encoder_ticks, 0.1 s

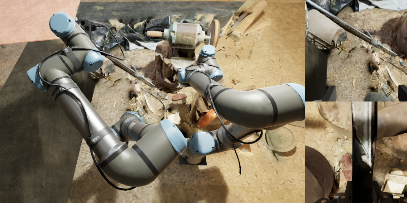R joints -76 -90 -126 -53 91 102, 440 -268 284, 0 0 -100, -100 -3 0, 31. L joints -47 -55 -110 -86 72 41, 379 296 597, 46 -3 -89, -3 -100 1, 87. Camera -197 4 1206, 47 1 -88, 3 -100 1
1180,1025,617,1442,3083,3205,31,1515,1424,801,1069,2868,2516,87

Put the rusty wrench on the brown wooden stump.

1062,974,673,1437,3085,3087,0,1515,1424,801,1069,2868,2516,88
